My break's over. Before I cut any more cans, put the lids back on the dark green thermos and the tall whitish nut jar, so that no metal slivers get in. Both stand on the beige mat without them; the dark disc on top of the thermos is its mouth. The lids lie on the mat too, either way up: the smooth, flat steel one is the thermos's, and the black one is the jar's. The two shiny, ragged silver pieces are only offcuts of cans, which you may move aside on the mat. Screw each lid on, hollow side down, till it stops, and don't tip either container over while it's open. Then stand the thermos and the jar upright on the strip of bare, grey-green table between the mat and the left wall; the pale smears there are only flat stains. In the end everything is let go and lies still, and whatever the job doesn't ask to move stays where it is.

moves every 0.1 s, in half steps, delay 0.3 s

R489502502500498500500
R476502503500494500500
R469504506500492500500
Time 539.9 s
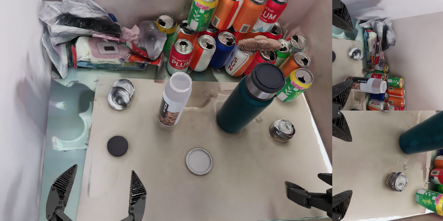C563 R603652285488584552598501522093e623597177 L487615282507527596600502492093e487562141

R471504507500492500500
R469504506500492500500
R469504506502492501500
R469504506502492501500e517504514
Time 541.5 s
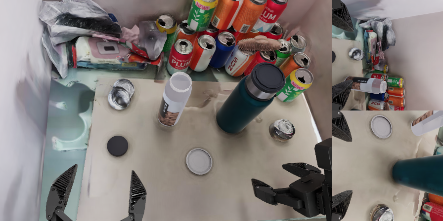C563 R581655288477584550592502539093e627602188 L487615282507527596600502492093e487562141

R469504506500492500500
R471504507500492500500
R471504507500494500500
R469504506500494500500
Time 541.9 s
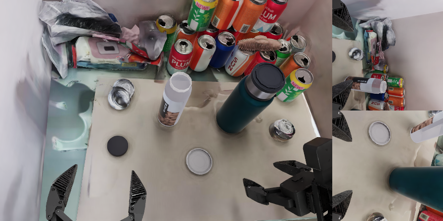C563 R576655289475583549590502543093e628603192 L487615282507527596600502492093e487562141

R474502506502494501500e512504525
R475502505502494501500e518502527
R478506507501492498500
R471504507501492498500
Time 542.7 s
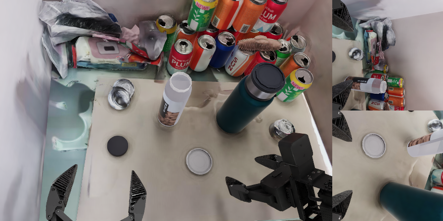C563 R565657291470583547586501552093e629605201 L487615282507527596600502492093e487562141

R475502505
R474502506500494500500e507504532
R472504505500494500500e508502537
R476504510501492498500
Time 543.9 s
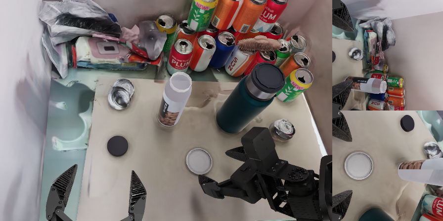C563 R548659294462582543577502564093e628608216 L487615282507527596600502492093e487562141

R469504506502492501500e503498534
R472506505500492500500
R473504508501492498500
R471502507500494500500
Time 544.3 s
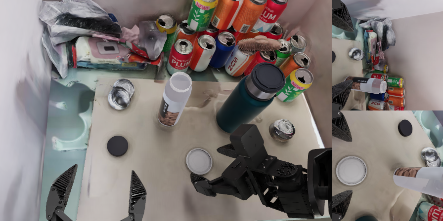C563 R542659295460582542574502567093e627608222 L487615282507527596600502492093e487562141

R473502503500494500500
R475504505500494500500e504494537
R472504505500492500500e506492541
R474504509503492499500
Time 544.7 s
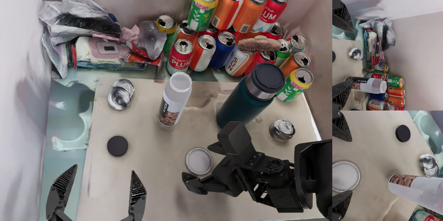C563 R537660296458582540571501571093e626608227 L487615282507527596600502492093e487562141

R471502507503492499500
R468504504500492500500
R468504507500492500500
R471504507500494500500e496490538
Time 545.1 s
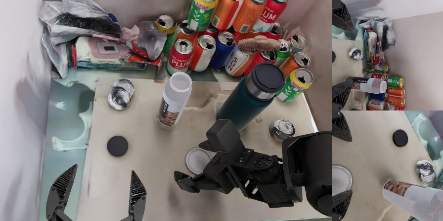C563 R532661297456581538567501574093e626607234 L487615282507527596600502492093e487562141

R475502505502494501500e501490534
R480504508503494499500
R475504507501494498500
R469502506500492500500
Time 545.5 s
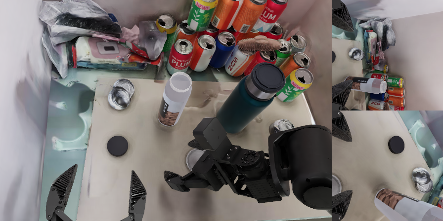C563 R525661298454581536564502577093e623606239 L487615282507527596600502492093e487562141

R469502506500492500500e491490535
R471504507502492501500e491488535
R470504508503492499500
R471504507501492498500
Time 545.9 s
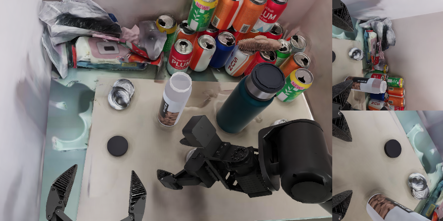C563 R520662299452581534560501580093e621605244 L487615282507527596600502492093e487562141

R473502503500494500500
R475502507500494500500
R472504505500494500500e488488528
R470502508502494501500
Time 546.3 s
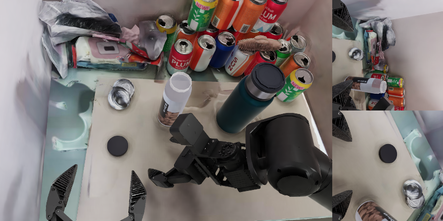C563 R514663300451581532556501583093e618603249 L487615282507527596600502492093e487562141

R473504508503492499500
R469504506503492499500
R469502506500492500500
R472502505500492500500
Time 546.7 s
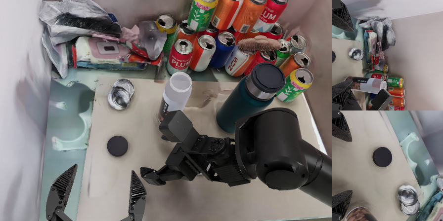C563 R509663301449581530552501585093e615601254 L487615282507527596600502492093e487562141

R475502507
R477502506502496501500
R478502504500494500500e489486524
R481502506e489484526
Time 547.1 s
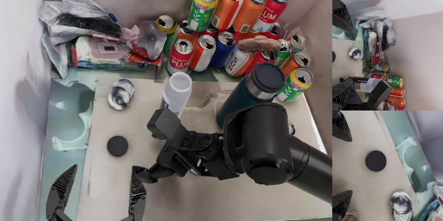C563 R503664302448580528548501588093e611600258 L487615282507527596600502492093e487562141

R483500507503496499500
R483502503502494501500
R486504503
R488502504
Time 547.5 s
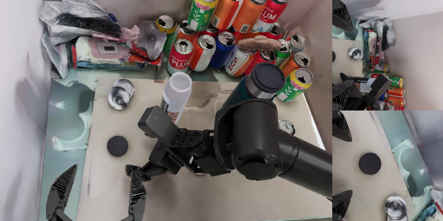C563 R499664303446580527545501589093e609597261 L487615282507527596600502492093e487562141

R487500501500498500500
R487500501500496500500e493488517
R489500505e495486518
R493502507
